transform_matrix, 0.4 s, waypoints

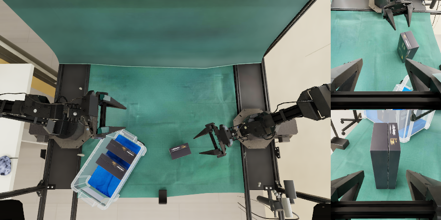R -93 -164 134, -29 90 -33, 95 31 0, 64. L -17 132 371, 1 -86 -50, -100 -2 1, 64. Camera -167 -22 1058, 25 1 -97, 0 -100 -1
right matrix: -0.105 0.950 -0.294 -0.093 0.313 0.312 0.897 -0.164 0.944 0.002 -0.331 0.134; gripper: 0.064
left matrix: 0.022 -1.000 0.012 -0.017 -0.503 -0.022 -0.864 0.132 0.864 0.013 -0.503 0.371; gripper: 0.064

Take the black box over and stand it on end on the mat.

right matrix: -0.099 0.953 -0.285 -0.091 0.324 0.302 0.897 -0.172 0.941 -0.003 -0.338 0.138; gripper: 0.065
left matrix: 0.022 -1.000 0.008 -0.017 -0.503 -0.018 -0.864 0.132 0.864 0.015 -0.503 0.371
